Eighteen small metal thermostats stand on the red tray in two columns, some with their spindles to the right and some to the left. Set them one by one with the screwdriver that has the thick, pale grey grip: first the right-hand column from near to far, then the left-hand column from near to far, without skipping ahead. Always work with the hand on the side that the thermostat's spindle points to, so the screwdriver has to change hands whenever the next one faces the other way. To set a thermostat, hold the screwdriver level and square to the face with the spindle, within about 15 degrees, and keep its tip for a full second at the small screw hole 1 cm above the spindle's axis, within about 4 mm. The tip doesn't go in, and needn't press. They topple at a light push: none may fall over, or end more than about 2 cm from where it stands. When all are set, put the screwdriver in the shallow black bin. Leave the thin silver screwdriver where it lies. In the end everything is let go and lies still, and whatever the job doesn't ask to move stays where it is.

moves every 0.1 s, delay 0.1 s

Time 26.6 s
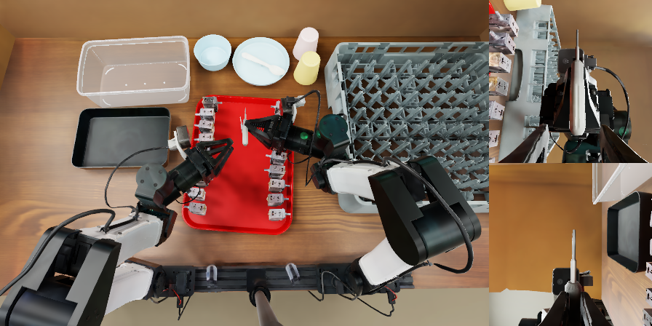C572 R502647323405501532501600498010 L495648310578502563501400503035

L505495500
L503497500
L502499500
hold
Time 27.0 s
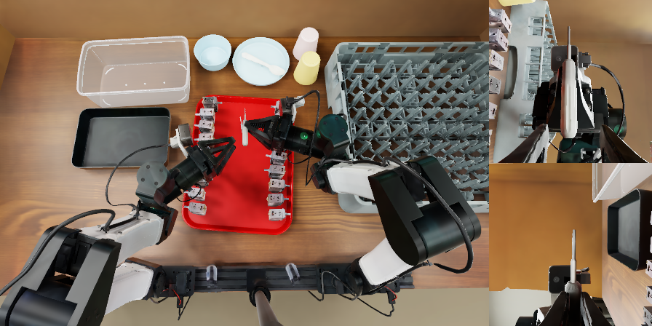C572 R502647322405501531501600498010 L496647310579501561499400502035

hold
hold
hold
L503500503
L507500505
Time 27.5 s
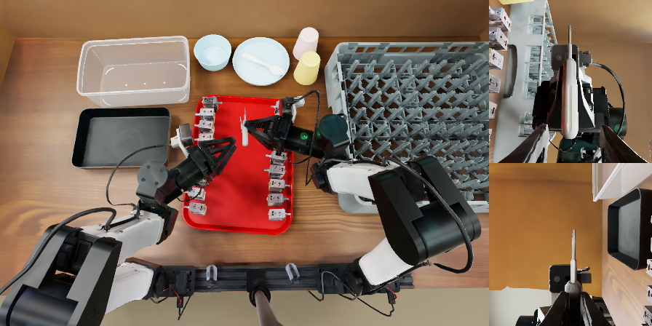C572 R502647322405501530501600498010 L496647310580501560499400502035

L512501510500501500500
L514502514
L513502514499500500500
L510502512
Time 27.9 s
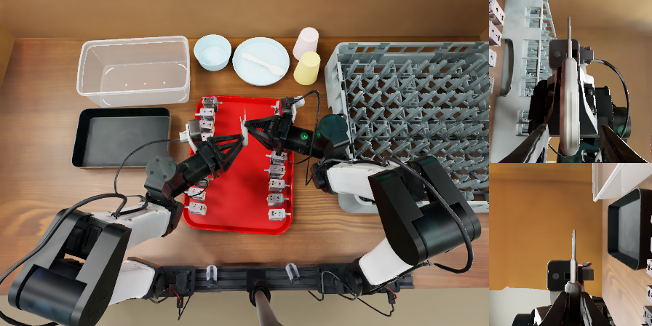C572 R502647322405501530501600498010 L502647313583501556499400502035

L505501510
L501503508499497500500
L498503506499497501488
L498502505499497501488
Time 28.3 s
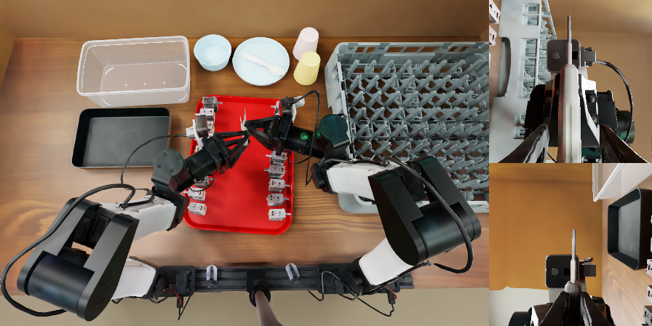C572 R502647322405501530501600498010 L504647314583501556499400502029

L497501504500497500495
L497502503500497500500
L497503503499497501500
L497502503499497501500
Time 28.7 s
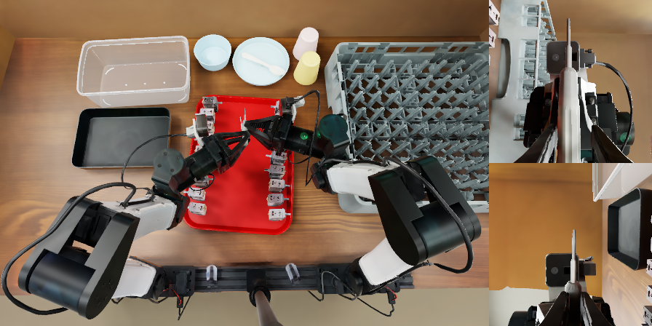C572 R502647322405501530501600498010 L504647315582500557499400502024

L498502502499498501476
L499500500500499500476
L499499500501499500490
L499499500501499500490
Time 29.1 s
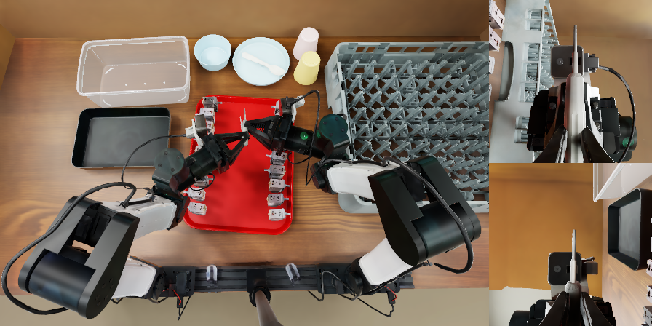C572 R502647322405501530501600498010 L504648315582501558499400503010

L500499500501499500490
L499499500
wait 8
R500501500500500500525
R500501500500500500525
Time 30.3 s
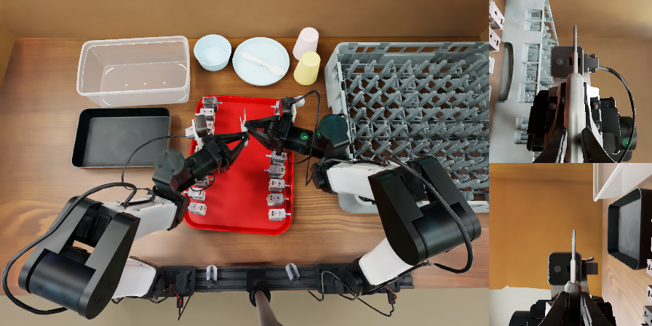C572 R502647322405501530501600498016 L504647315581501559499400503010

R500501500500500500518
L501502497
L502501497
L502502497
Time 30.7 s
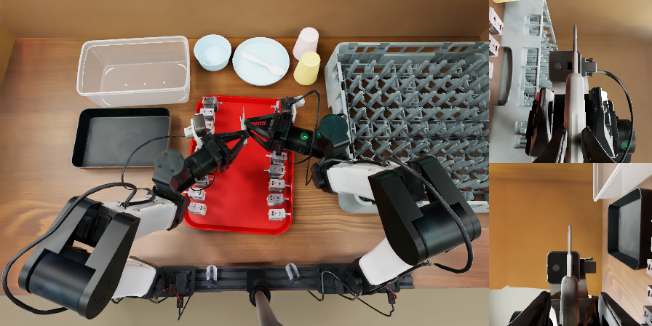C572 R502647322405501530501600499034 L503647316580501560499400502010

L501501497
L501501498
R503501499 L498501496
R506502498 L495501494
R521501493499501500500 L487501488503502508490
R536502489499503499500 L479501484507502516490
R553496497500508500500 L476499483519506533490
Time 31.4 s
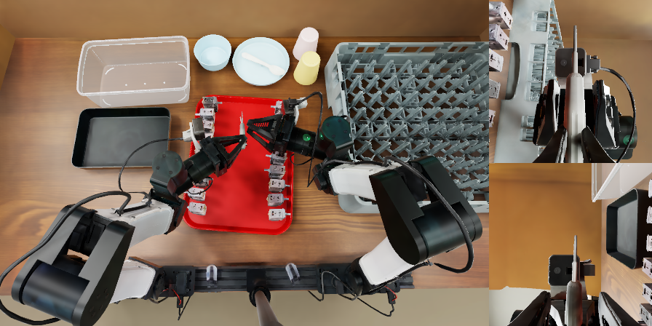C572 R508650321406503533501600495034 L500649312580509559507400505010

R561487505503511501500 L479498484529512546490
R564486515503516500500 L486494489540523553490
R563488519502518500500 L490484498549533555490
R561488522502520500500 L493489502550542553490
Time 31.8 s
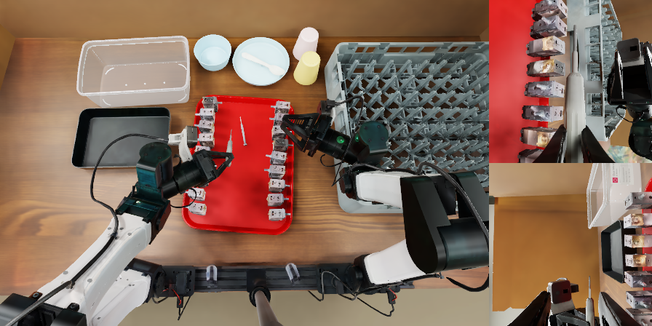C572 R530647327414502550500600497034 L493656304577543547554417487010

R561490523501521500500 L494496503548549551490
R560491524500520500500 L494502505545556546490
R561489526501520500500 L494509506542562544490
R552486525503516500500 L496512506539567536490
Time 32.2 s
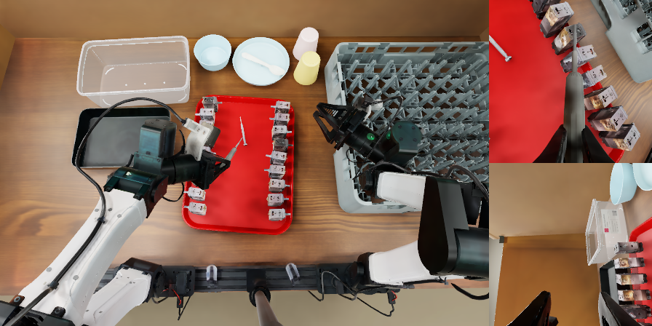C572 R549647334426503568499600495034 L491658301570567525563458435011

R544485524504513499500 L498514507536571529490
R529490517502508500500 L504517507530567520490
R519495512500505500500 L509519507526560513490
R510496508 L511520507518540506490
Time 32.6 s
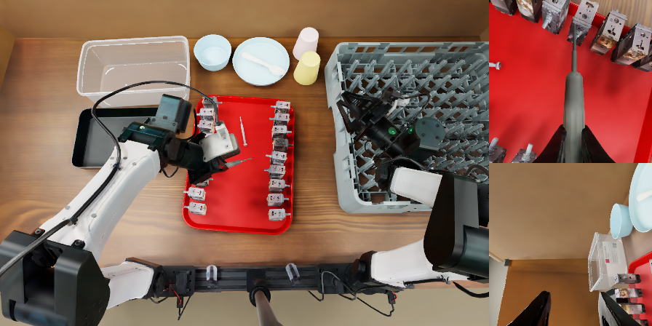C572 R560644339433501575500600498034 L490664302559581500514489402011

R507495507 L513521505512524502490
R505495506 L510515504506511501490
R505495505 L507511501502505501490
R505495505 L503510498498502501490
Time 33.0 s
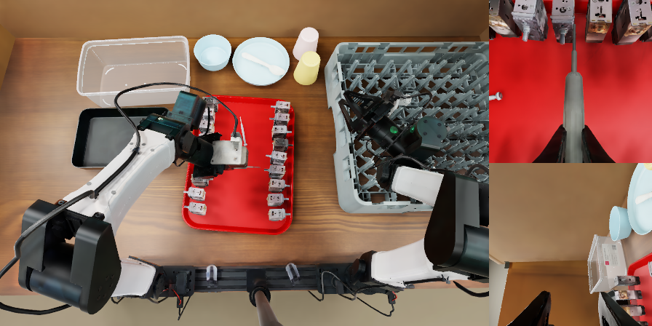C572 R560644340434502575500600497034 L494668303557582498495501400011

R505495505 L502509497497501501490
R504496504 L502509498497501501490
R503497503 L501508498497500501490
R502498502 L502508498497500500490
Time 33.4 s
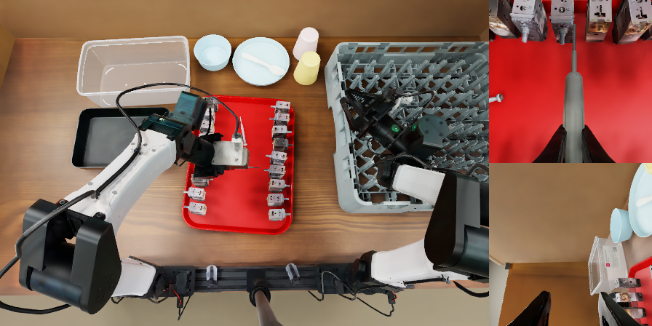C572 R561644341434501575500600498034 L494669303557582497494501400011

R502499501 L501506498
L501504498
L501502499
hold
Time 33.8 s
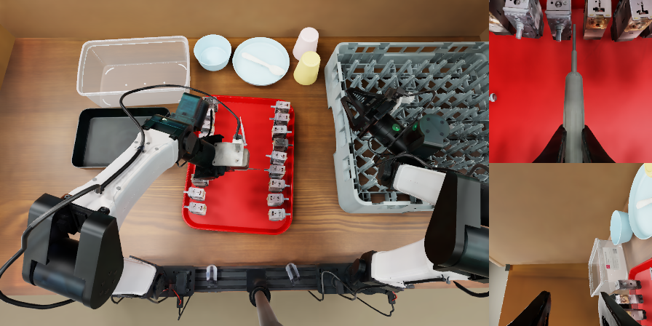C572 R562643341435501576500600498034 L494670303556583496494499400011

hold
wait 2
L502502501
L502505502499500500490
L503511504
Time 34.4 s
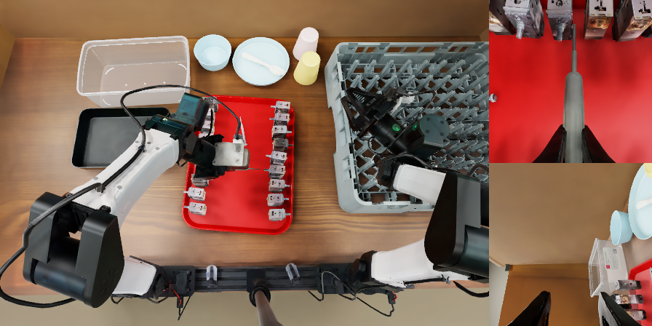C572 R562643341435501576500600498034 L494671303556583496494499400011

L503514506499501501490
L504515506
L505514506
L506511505
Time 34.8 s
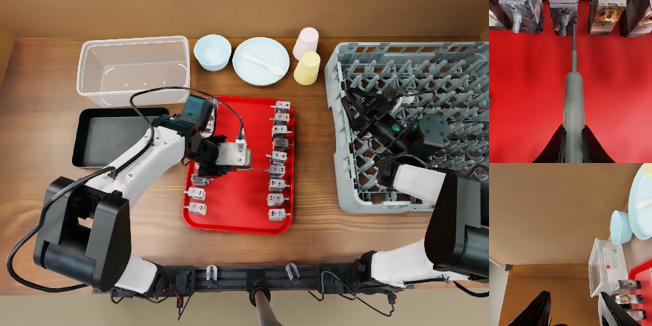C572 R562643341435501576500600498034 L495677305556583494493498400011

L507510503
L507508501
L506506500
L504504500
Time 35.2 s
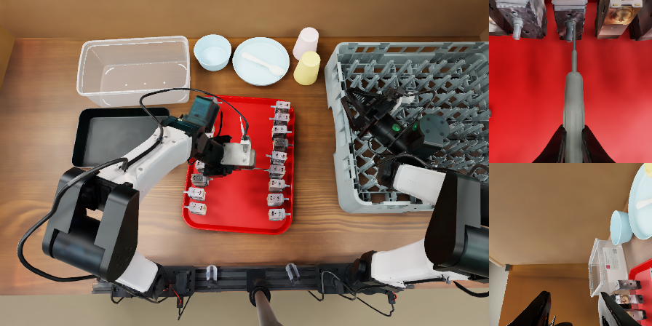C572 R562643341435501576500600498034 L498679306556582494491499400011

L502503500
L501502500
hold
L499502501
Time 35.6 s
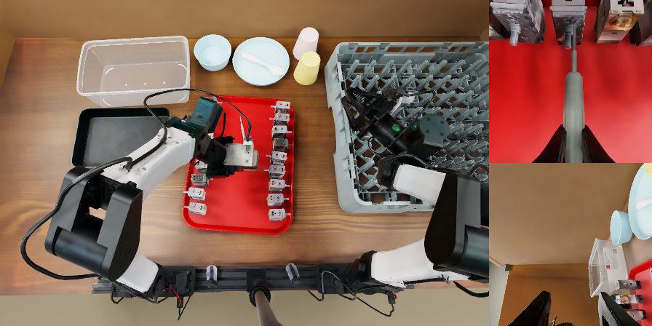C572 R562643341435501576500600498034 L499679305557582494492499400011

L498502501
L498502501
L498501501
L498501501
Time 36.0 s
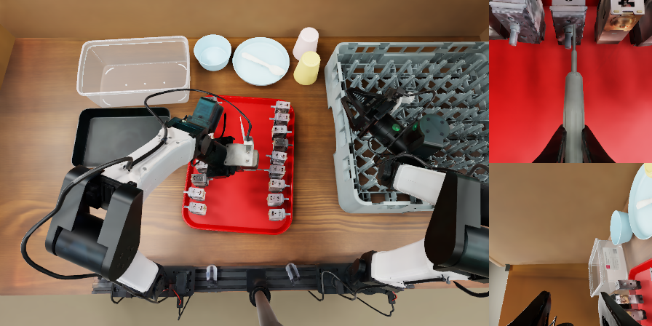C572 R562643341435501576500600498034 L499680305556582494492498400011

hold
hold
hold
hold
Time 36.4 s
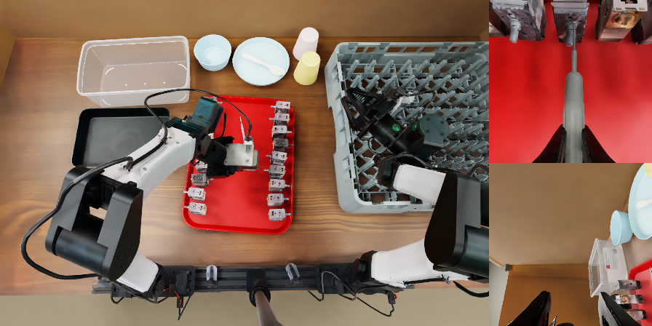C572 R562643341435501576500600498034 L499680306556583494493498400011

L501500501
L503500501
L504501502
L505500502
L504499502
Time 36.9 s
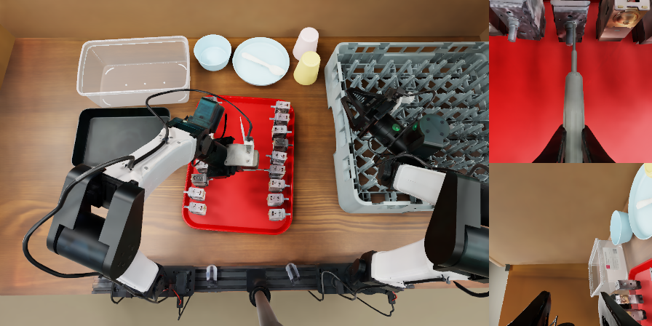C572 R562643341435501576500600498034 L499681305555583494493497400011

L503497502
L502497503
L502497503
L502497503
L502497503
L502497503
L501497503
L501497503
L501497503
L501498502
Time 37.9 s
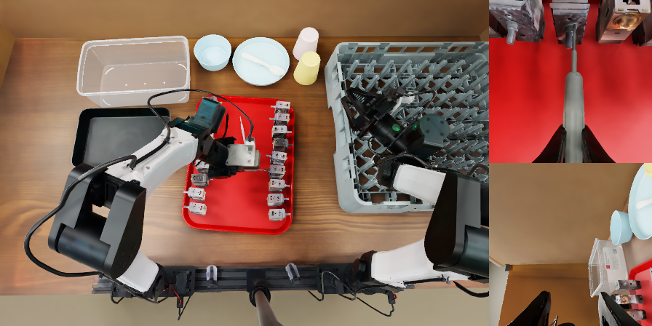C572 R562643341435501576500600498034 L500681306555583494493498400011

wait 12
L497499501
L495498502
L490496504500501500490
L486494507
L486494513501503500490
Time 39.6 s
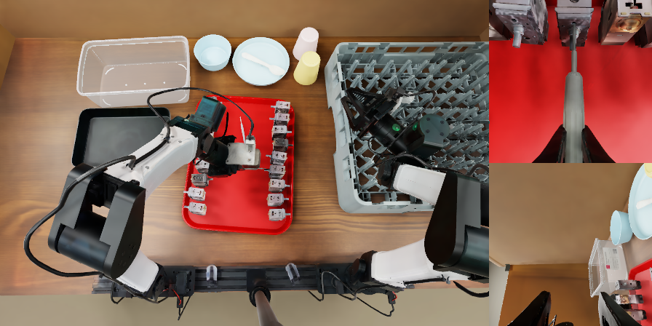C572 R562643341435501576500600498034 L499679307555583494492498400011

L487495518501504499490
L492498521501505499490
L494499521500506499490
L499501518500506499490
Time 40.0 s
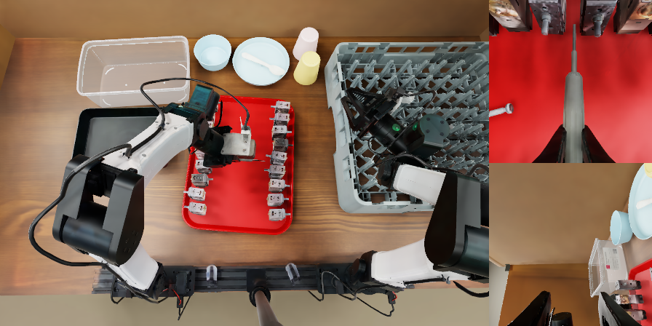C572 R562643341435501576500600498034 L497678313554584493489499401011

L502502517500506498490
L505503510500504498490
L507504505499503498490
L508504500499502498490
